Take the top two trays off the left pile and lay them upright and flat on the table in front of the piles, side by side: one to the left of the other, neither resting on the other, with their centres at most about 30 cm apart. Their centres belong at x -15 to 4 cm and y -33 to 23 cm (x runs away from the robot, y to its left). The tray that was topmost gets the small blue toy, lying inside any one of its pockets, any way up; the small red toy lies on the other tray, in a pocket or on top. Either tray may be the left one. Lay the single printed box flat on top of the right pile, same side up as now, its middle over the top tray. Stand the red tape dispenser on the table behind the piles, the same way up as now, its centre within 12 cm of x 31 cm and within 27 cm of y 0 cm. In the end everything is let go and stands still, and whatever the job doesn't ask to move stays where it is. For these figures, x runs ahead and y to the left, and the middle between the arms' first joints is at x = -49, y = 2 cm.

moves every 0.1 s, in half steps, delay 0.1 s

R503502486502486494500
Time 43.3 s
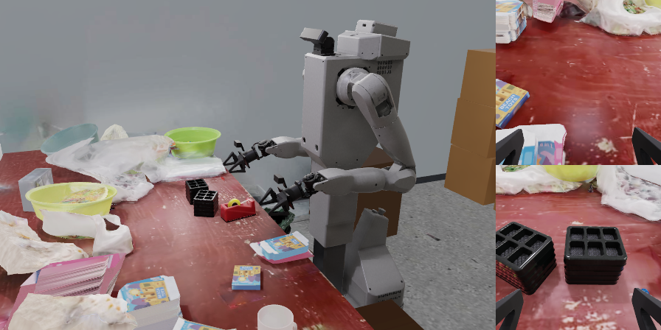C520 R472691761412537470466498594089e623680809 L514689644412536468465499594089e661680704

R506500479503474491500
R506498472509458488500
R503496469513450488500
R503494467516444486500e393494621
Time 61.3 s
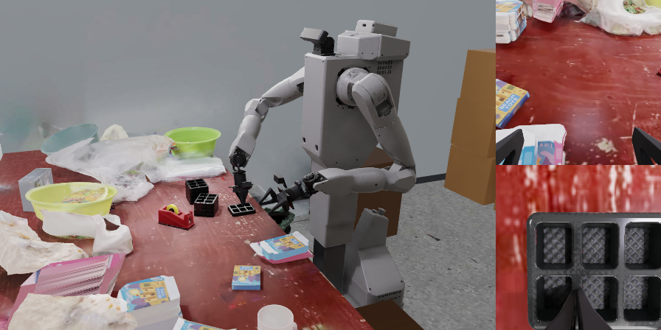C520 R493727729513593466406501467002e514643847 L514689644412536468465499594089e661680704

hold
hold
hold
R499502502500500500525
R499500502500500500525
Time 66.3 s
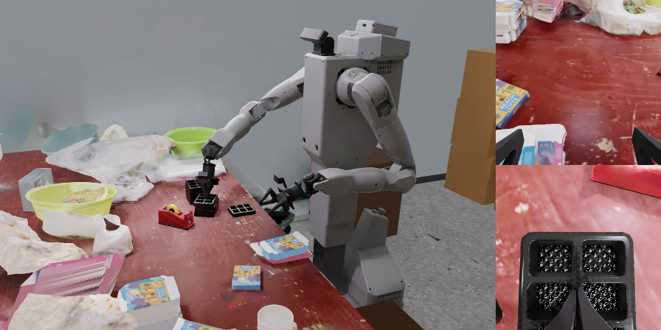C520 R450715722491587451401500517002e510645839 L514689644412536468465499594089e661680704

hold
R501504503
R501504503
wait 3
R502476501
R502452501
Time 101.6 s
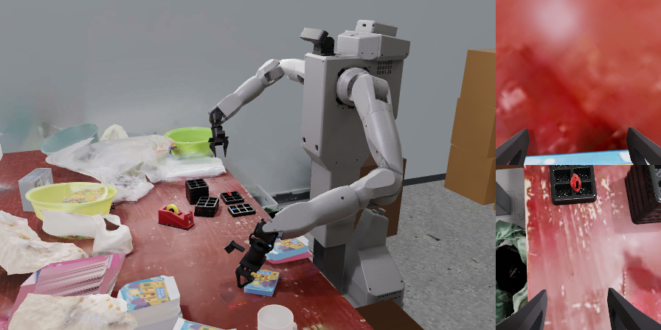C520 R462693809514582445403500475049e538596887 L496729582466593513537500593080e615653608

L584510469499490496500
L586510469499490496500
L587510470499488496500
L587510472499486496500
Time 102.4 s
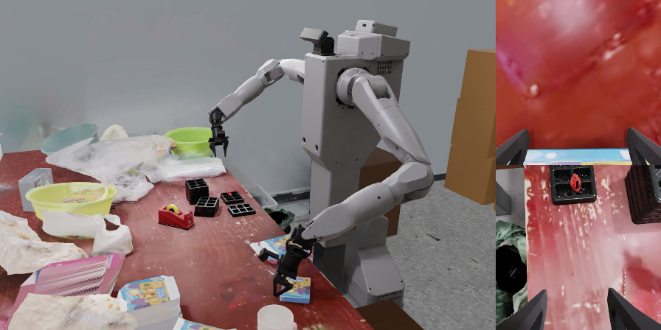C520 R463693809514582445403500475049e538596887 L524728570463593507520501598080e641647606

L593514485500484494500
L594514487502484494500
L591512490501482496500e566468505
L592512493501482496500e566466505
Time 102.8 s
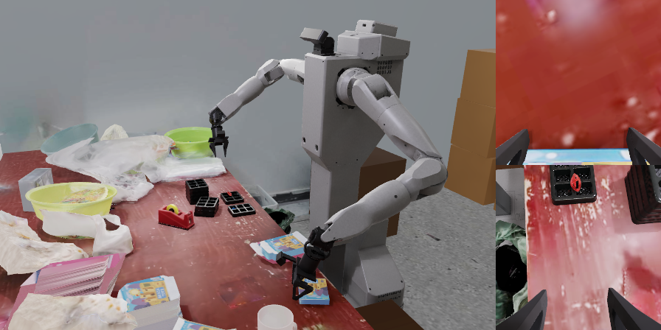C520 R463693809514582445403500475049e538596887 L538728566463593503509501600080e652643607

L586506497502486494500e562466505
L580500497501486496500e559470508
L554504503501492496500
L534508506
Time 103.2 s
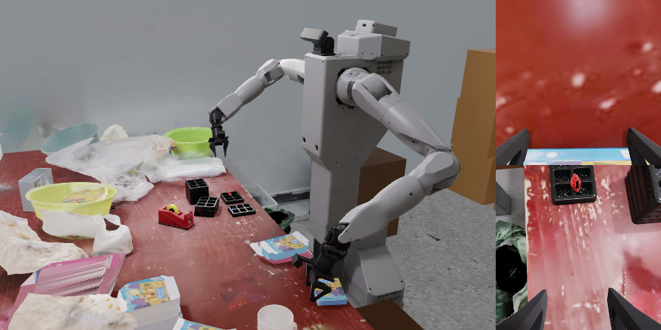C520 R463693809514582445403500475049e538596887 L551728564464593500500500600080e661638608

L514510507
L506504502
hold
L491490501
L478476501
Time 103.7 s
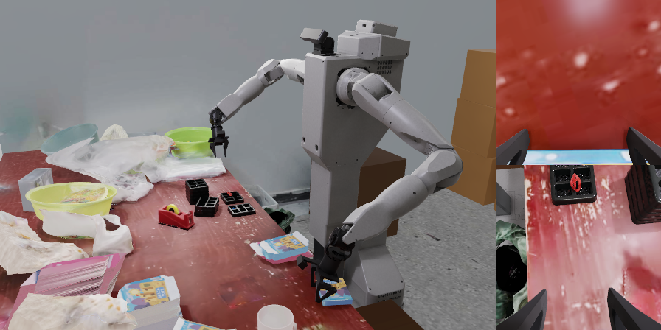C520 R463693809514582445403500475049e538596887 L554728564465594499499500600080e663637608

L477458500
L475438499
L494434500490504505500e521450482
L512442507481508506500e541444492
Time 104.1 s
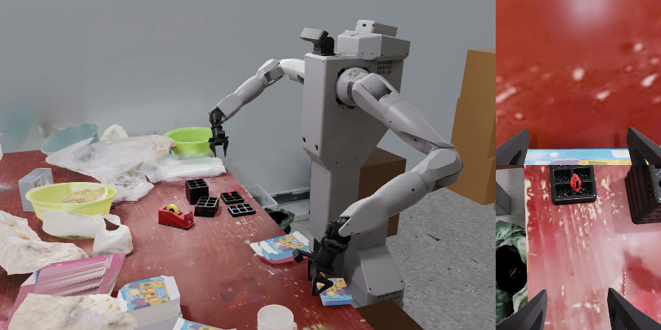C520 R463693809514582445403500475049e538596887 L550720564464593499498501600080e663635607

L539462521475510506493e564454512
L551468529472512507493e578470532
L559472536464514510494e592488557
L566470536457516512500e604502578
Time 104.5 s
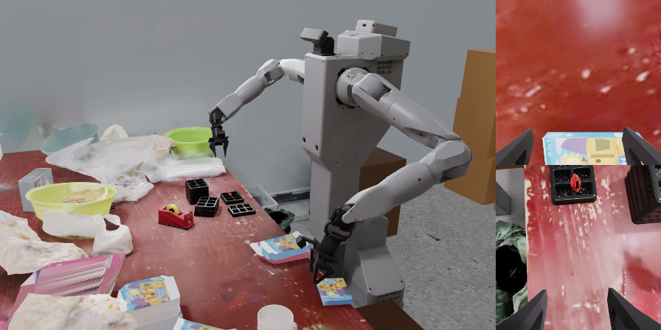C520 R463693809514582445403500475049e538596887 L552712564460591488503514599073e671629608

L571468538454518515500e610512595
L575472540452518517500e611518610
L577480541453518517495e606520619
L575486540456516516495e595520619
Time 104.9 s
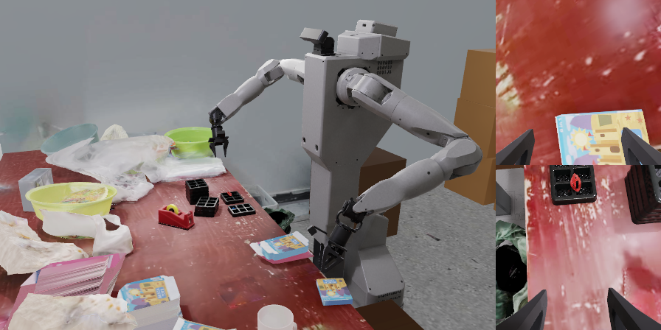C520 R463693809514582445403500475049e538596887 L560706567451582471510539591070e684630620

L569490538459514515495e581520617
L564494536460514515500e568528623
L557498529461512514500e554538628
L554502526461512514500e542544632
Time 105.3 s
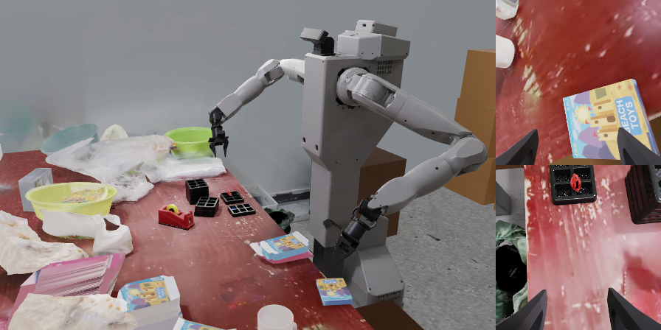C520 R463693809514582445403500475049e538596887 L571705573440567456515563576065e697635640

L553508525460512515500e533542631
L552512527460514515500e525538626
L551524529462514516495e515536616
L550534527465512515495e506536602
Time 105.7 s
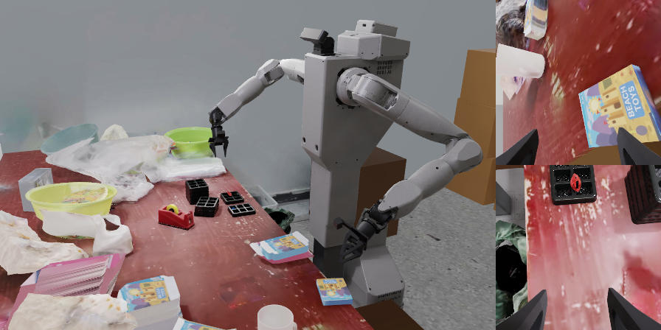C520 R463693809514582445403500475049e538596887 L577703577428547448514583555064e703641659

L546546519468510512500
L535546515468510512500
L523546508466512511500e469552557
L516546502466510513500e456566556
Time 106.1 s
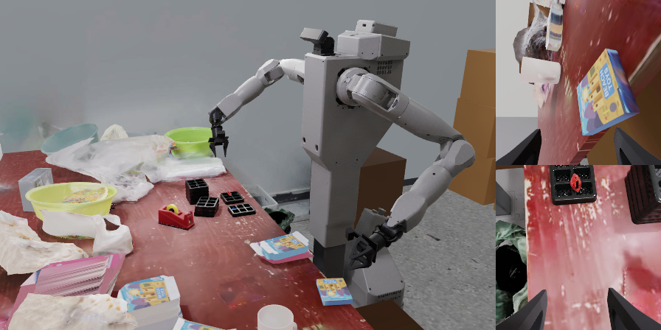C520 R463693809514582445403500475049e538596887 L585712583420527446510594532060e703647674

L511530498479502511500e459558553
L506544506490504505500
L503528503485506507500
L502528494483506507500e466536511
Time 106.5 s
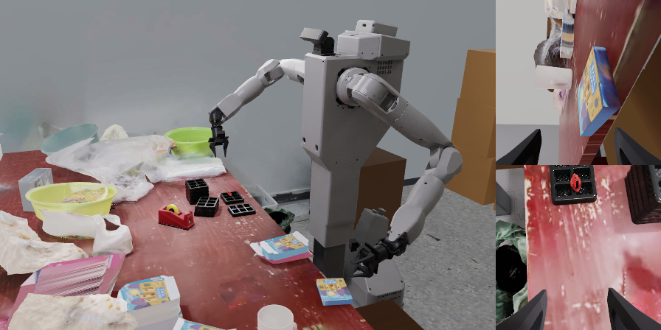C520 R463693809514582445403500475049e538596887 L588719584416512447504599516060e696656682

L501524492485504505500e463538519
L498512495492500505500
L497516503497500503500
L500512500495502502500
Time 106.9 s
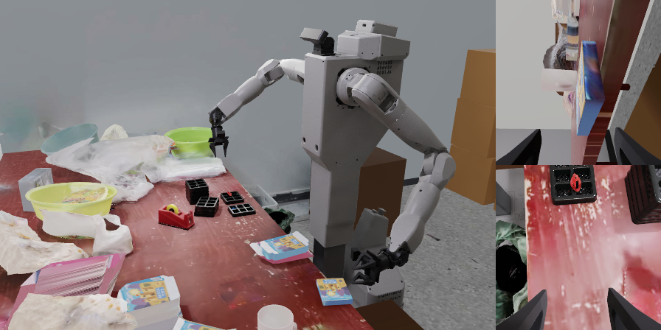C520 R463693809514582445403500475049e538596887 L588723583415505448502600507060e691662683

L501512496493502502500e476522513
L501516496493502502500e473526516
L498510495494500506500
L497514501497502503500
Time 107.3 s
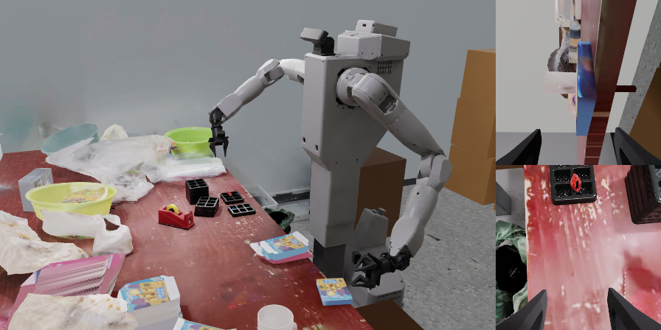C520 R463693809514582445403500475049e538596887 L589725583413501450501600502060e688664684

L498508499
Le491508507
Le490508509
L500496494
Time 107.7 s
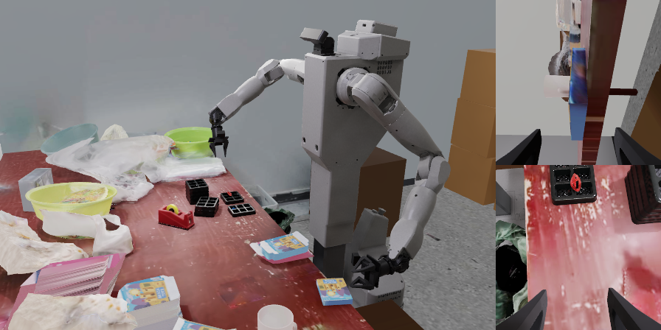C520 R463693809514582445403500475049e538596887 L588727583413500451500600501060e686666684

hold
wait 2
L476502491
L456504482
L445502476499500502495
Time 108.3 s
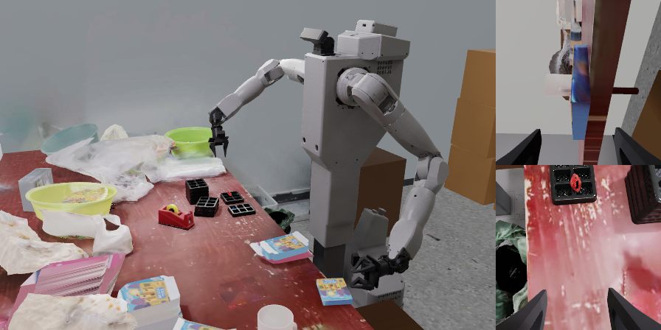C520 R463693809514582445403500475049e538596887 L587728582413501451500600501060e684667684

L450498473497500501495
L463500474497498501492
L472502477498498499492e474516489
L486502486500500500492
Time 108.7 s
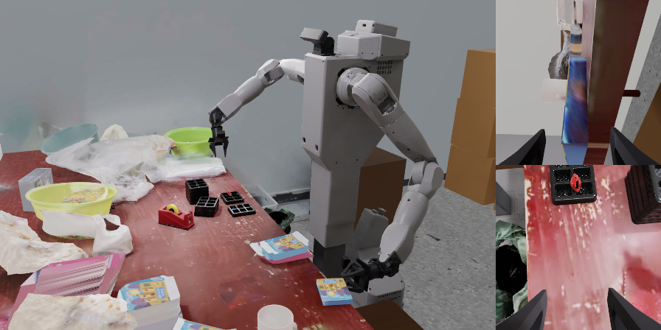C520 R463693809514582445403500475049e538596887 L578728579413500451499600501051e679671681

L493498495500500500492
L501498496500500500492
L503498497498500499492
L504498495498500499492
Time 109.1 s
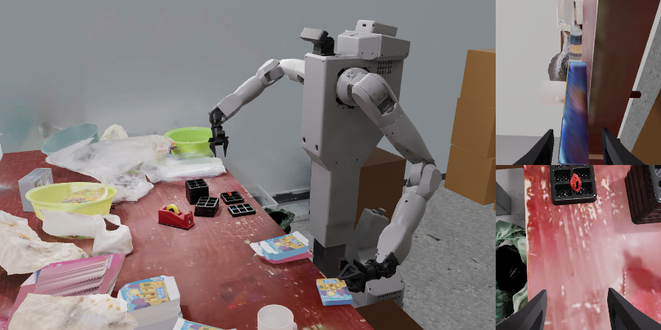C520 R463693809514582445403500475049e538596887 L575728578413499451499600501038e677672680

L503500497500500500492
L503500497500500500492
L503498497500498500492
L503498497500498500492
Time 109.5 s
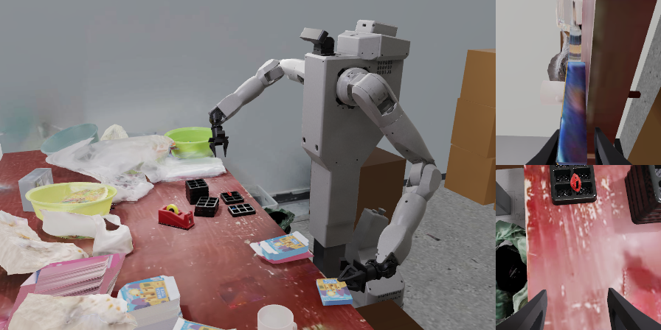C520 R463693809514582445403500475049e538596887 L575728578413499451499600501025e677672680

L503498497500500500492
L503498497498500499492
L503500497498500499492
L503500497500500500493
